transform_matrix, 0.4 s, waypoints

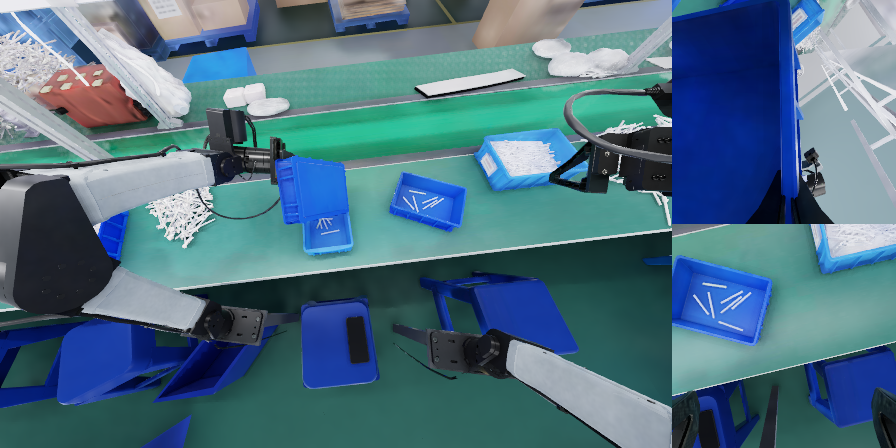R 274 -359 311, 46 -1 -89, -1 -100 1, 98. L 371 105 199, 13 -97 -19, 78 -2 62, 4. Camera 57 -7 562, 41 9 -91, 10 -99 -5
right matrix: 0.888 -0.008 0.460 0.274 -0.003 -1.000 -0.011 -0.359 0.460 0.009 -0.888 0.311; gripper: 0.098
left matrix: 0.607 0.784 0.129 0.371 0.228 -0.016 -0.974 0.105 -0.762 0.620 -0.189 0.199; gripper: 0.004

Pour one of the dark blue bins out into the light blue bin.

left matrix: 0.610 0.788 0.089 0.364 0.172 -0.022 -0.985 0.106 -0.774 0.616 -0.149 0.199; gripper: 0.000
